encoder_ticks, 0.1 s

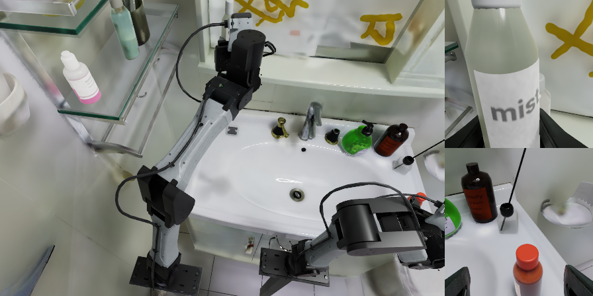R joints -81 95 41 27 -59 -21, 114 -585 151, 82 -53 -23, -55 -83 -5, 69. L joints -25 109 126 -22 -47 0, 479 -24 481, 99 16 -7, 15 -99 -7, 35. Camera -144 29 881, 57 -3 -82, -7 -100 -1
1123,3124,2510,2355,1380,1815,69,1764,3290,3481,1796,1510,2044,35

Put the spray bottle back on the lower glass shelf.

1124,3103,2525,2346,1381,1811,70,1758,3238,3517,1749,1432,2043,24
